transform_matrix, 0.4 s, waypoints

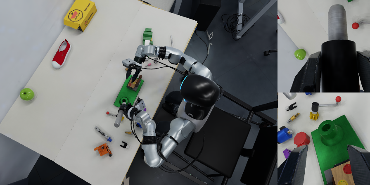R 353 9 146, -2 89 -45, 88 -20 -44, 41. L 300 179 183, 68 -2 -73, -64 47 -61, 34. Camera 156 274 1159, 11 -21 -97, -88 -47 0
right matrix: 0.482 0.876 -0.019 0.353 0.400 -0.200 0.895 0.009 0.780 -0.438 -0.446 0.146; gripper: 0.041
left matrix: -0.358 -0.642 0.678 0.300 -0.884 0.467 -0.024 0.179 -0.301 -0.608 -0.735 0.183; gripper: 0.034

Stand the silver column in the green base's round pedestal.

right matrix: 0.482 0.876 -0.020 0.353 0.400 -0.200 0.895 0.009 0.780 -0.439 -0.446 0.146; gripper: 0.042
left matrix: -0.580 -0.405 0.707 0.309 -0.565 0.825 0.009 0.153 -0.587 -0.394 -0.707 0.177; gripper: 0.000
